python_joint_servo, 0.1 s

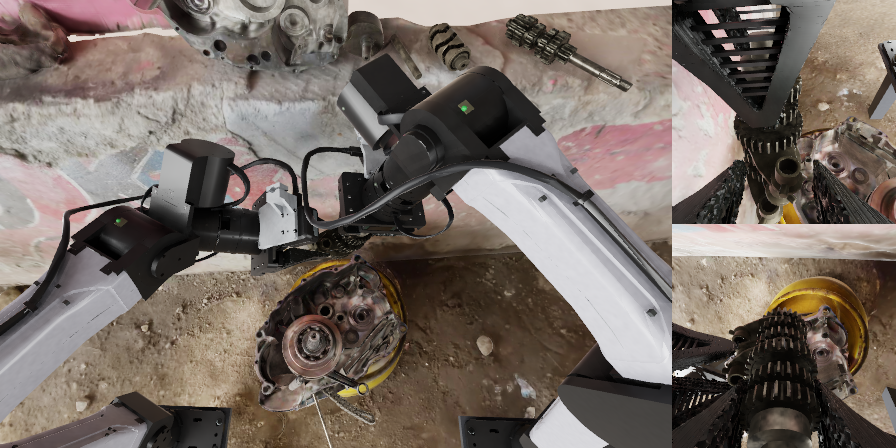R joints 41 109 121 -87 -12 35, 274 -12 259, 5 33 -94, 13 -94 -32, 43. L joints -26 77 61 -29 43 45, 261 41 241, 15 -84 -51, -98 -8 -15, 45. Camera 57 3 705, 44 3 -90, 3 -100 -2
right.servo_j([0.712, 1.902, 2.108, -1.513, -0.211, 0.610])
right.gripper.move(0.043)
left.servo_j([-0.457, 1.340, 1.064, -0.507, 0.755, 0.779])
left.gripper.move(0.045)

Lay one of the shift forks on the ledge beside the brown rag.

right.gripper.move(0.000)
left.servo_j([-0.455, 1.337, 1.064, -0.494, 0.733, 0.762])
left.gripper.move(0.044)
